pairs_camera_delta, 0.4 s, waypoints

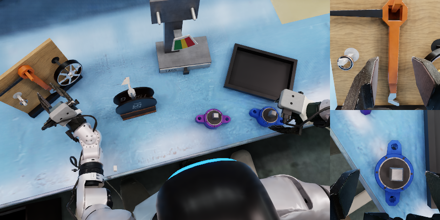R 325 13 677, -47 7 88, 34 -90 26, 80. L -325 -52 634, -67 -74 -5, 72 -67 18, 38. Camera 720, 0 -28 -96

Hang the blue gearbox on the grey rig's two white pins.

R: position x=+19 y=+3 z=+9 rotation rx=+0.0 ry=+0.5 rz=+1.6 grip=+1 | L: position x=+0 y=+0 z=+0 rotation rx=-0.1 ry=+0.0 rz=+0.1
